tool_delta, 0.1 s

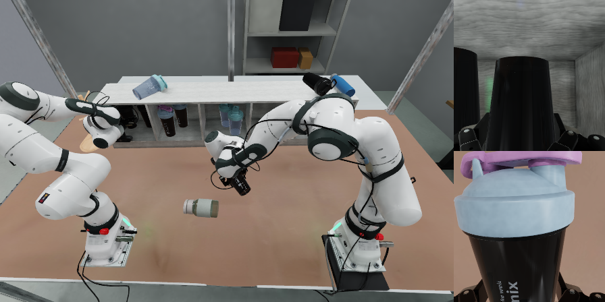R 52 915 697, 36 93 5, 83 -34 44, 77. L -631 811 1140, 0 24 97, -100 -1 0, 77. Camera 967, -1 70 71, 100 1 0

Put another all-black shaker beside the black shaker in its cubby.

R502494507501499500459 L504510528499500500460
